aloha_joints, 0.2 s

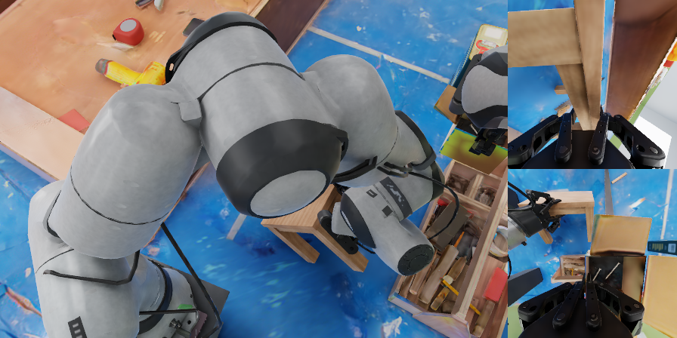R joints 3 8 8 -133 -2 140 -68, 508 -206 472, 0 0 -100, 98 -19 0, 3. L joints -42 40 -8 -124 81 125 82, 424 34 290, 58 48 -65, 17 71 68, 47. Camera -4 3 1184, 39 25 -89, 38 -92 -9
[-0.740, 0.704, -0.134, -2.168, 1.411, 2.177, 1.439, 0.53, 0.048, 0.135, 0.141, -2.321, -0.031, 2.451, -1.183, 0.04]

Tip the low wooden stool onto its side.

[-0.625, 0.485, -0.129, -2.361, 1.553, 2.428, 1.274, 0.08, 0.048, 0.135, 0.141, -2.321, -0.031, 2.451, -1.183, 0.00]
